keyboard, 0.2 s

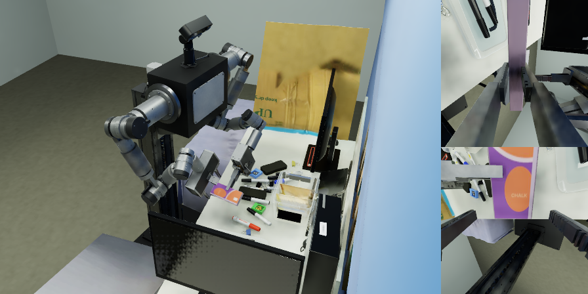R -29 1068 1282, 28 85 45, -44 53 -72, 91. L 34 1089 1294, -45 53 -72, -26 -85 -46, 14. Base. Camera 1285, 0 56 83, 100 0 0

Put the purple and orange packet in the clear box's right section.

R> a2 r10 s3 L> x14
